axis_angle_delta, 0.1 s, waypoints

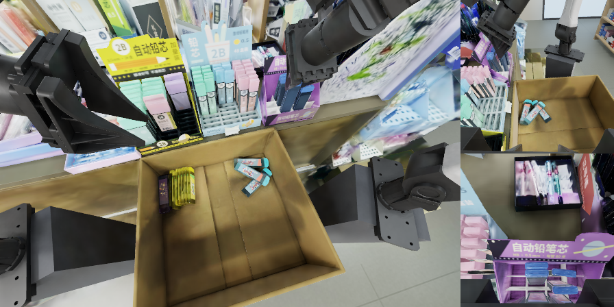R 258 -220 253, 63 2 -78, 6 -100 2, 27. L 128 89 315, -1 -90 -43, -100 0 1, 44. Camera -42 -28 519, 48 -7 -88, -14 -99 0

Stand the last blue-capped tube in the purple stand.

right position: -0.1 0.0 -1.2; rotation: -0.95 0.31 -0.06 0.4; gripper: 1.7
left position: -0.1 0.0 0.0; rotation: 0.64 0.71 -0.28 0.7; gripper: 4.4
